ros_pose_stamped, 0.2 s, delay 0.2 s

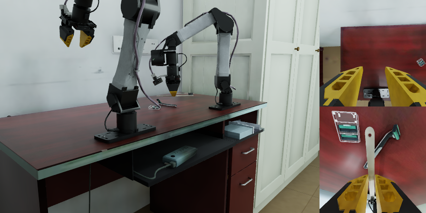R 185 -140 66, -4 -3 -100, 58 -81 0, 11. L 268 317 285, 49 -1 -87, -5 -100 -2, 46. Camera -597 810 232, 66 -72 -18, -74 -68 0
right_pose: {position: {x: 0.1847, y: -0.1404, z: 0.0661}, orientation: {x: 0.952, y: 0.306, z: -0.024, w: 0.008}}
right_gripper: {position: 0.0112}
left_pose: {position: {x: 0.2683, y: 0.3174, z: 0.2847}, orientation: {x: -0.967, y: 0.024, z: -0.252, w: 0.002}}
left_gripper: {position: 0.0463}

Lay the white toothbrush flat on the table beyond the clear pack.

right_pose: {position: {x: 0.2324, y: -0.1988, z: 0.0422}, orientation: {x: 0.999, y: 0.032, z: -0.010, w: 0.002}}
right_gripper: {position: 0.0000}
left_pose: {position: {x: 0.2456, y: 0.2305, z: 0.2410}, orientation: {x: -0.962, y: -0.002, z: -0.274, w: 0.004}}
left_gripper: {position: 0.0442}
